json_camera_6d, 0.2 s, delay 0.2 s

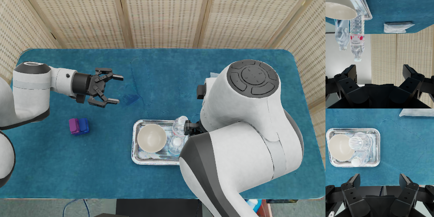R 125 75 586, 1 36 93, 100 2 -2, 72. L -156 -68 739, 98 14 12, 9 -93 36, 85. Camera 867, 0 -36 -93
{"right": {"position": [0.125, 0.075, 0.586], "rotation": [0.026, -0.933, 0.360, 1.000, 0.022, -0.015], "gripper": 0.072}, "left": {"position": [-0.156, -0.068, 0.739], "rotation": [-0.163, 0.345, 0.925, 0.091, -0.928, 0.362], "gripper": 0.085}}

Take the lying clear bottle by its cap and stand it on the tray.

{"done": true}
